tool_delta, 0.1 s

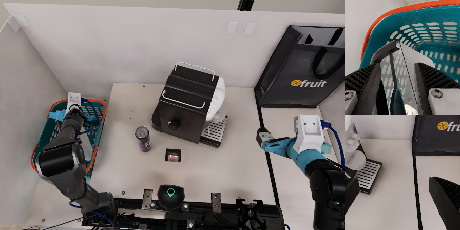R 333 579 283, 6 62 78, 100 -5 -4, 93. L -463 837 485, -51 72 48, 85 49 17, 42. Camera 1072, 1 86 51, 100 -1 0

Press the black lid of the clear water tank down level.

R500500500500500500500 L506498497500502500501
